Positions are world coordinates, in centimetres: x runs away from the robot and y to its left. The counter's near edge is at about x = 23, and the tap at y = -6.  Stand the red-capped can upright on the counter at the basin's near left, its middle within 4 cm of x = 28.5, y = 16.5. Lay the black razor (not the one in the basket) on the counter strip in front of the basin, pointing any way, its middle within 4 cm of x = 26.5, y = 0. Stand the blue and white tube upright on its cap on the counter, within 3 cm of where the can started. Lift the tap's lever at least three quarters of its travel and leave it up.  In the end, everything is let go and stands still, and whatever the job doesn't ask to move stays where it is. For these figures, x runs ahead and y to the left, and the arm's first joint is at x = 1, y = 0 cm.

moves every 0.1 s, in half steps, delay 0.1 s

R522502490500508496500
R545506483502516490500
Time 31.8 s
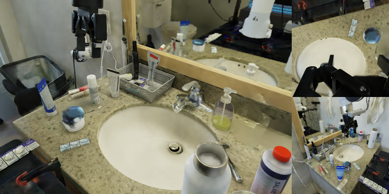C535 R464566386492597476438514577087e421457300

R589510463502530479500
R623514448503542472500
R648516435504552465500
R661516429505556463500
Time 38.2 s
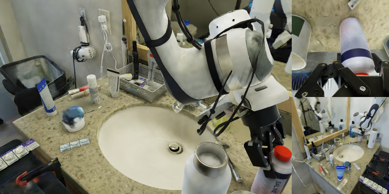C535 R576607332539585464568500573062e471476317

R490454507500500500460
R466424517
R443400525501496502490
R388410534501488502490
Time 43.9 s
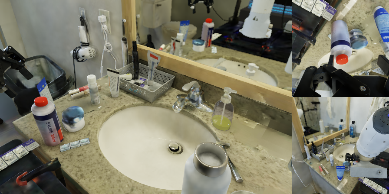C535 R415588387553585501505495600087e410458298

R428492625488502507500
R450518605488504507500
R466534583487506506500
R482534547489504505500
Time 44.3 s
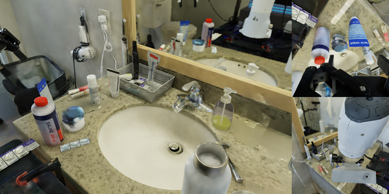C535 R406584404551586502503496600087e414459312

R490524522492504501500
R496512506493504499500
R499502498495502498500
R500498496
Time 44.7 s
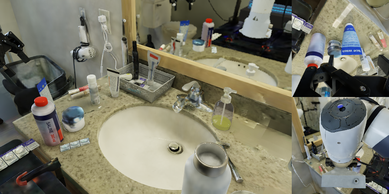C535 R404588409548588499505499600087e418461322

R500496496
R499498494
R498500495
R496502495
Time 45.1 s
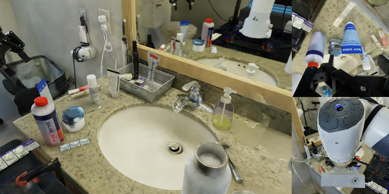C535 R404587409549587498505499600087e418462322

R497502497
hold
hold
hold
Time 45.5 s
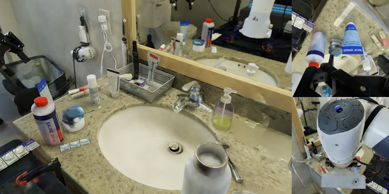C535 R404588408550587497505500600087e418462323

hold
R511514504
R519528509
R535552511
R546574515
R549590511
R549598507
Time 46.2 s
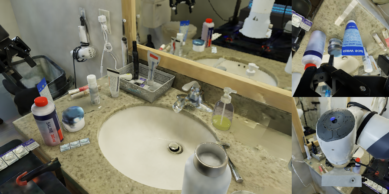C535 R409593409550586496505502600087e420463327

R540588502
R532572499
R517546499505498502500
R507524501505498502500
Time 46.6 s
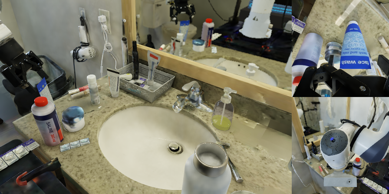C535 R415605409551586494506503600087e423467335

R501510502507498501500
R499504503508498503500
R499504503508498503500
R501504502508498503500
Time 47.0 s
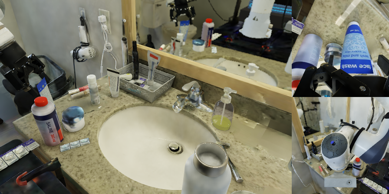C535 R416607409551586495505503600087e424468336

R504504498
R505500496
R505498496
R504494498
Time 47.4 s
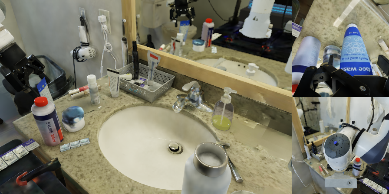C535 R415608410549587497505501600087e424468336

R502494499
R500494500
hold
hold
